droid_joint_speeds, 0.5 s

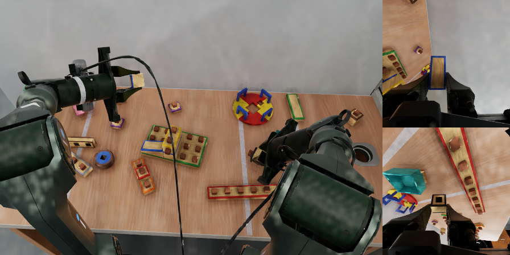R joints -29 87 -43 38 50 62, 275 -180 70, 34 35 -87, -88 44 -16, 31. L joints 24 97 -57 -80 62 -3, 402 138 177, 65 -64 -41, 61 12 78, 31. Camera -112 -31 712, 58 3 -81, 6 -100 0

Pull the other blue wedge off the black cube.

[-0.01, 0.20, 0.00, 0.01, 0.00, -0.01, 1.00, 0.00, 0.00, 0.00, 0.00, 0.00, 0.00, 1.00]
